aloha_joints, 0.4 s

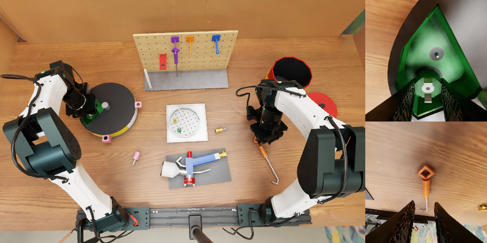R joints 2 106 69 -73 7 -18, 243 -264 64, -34 -13 -93, 35 -94 0, 31. L joints 20 125 95 -62 0 8, 381 387 42, -3 -2 -100, 21 -98 1, 38. Camera 68 26 801, 34 0 -94, -3 -100 -1
[0.350, 2.185, 1.666, -1.088, 0.004, 0.135, 0.39, 0.027, 1.857, 1.205, -1.272, 0.121, -0.319, 0.32]

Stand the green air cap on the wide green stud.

[0.350, 2.188, 1.671, -1.093, 0.004, 0.135, 0.52, 0.027, 1.857, 1.205, -1.272, 0.121, -0.319, 0.32]
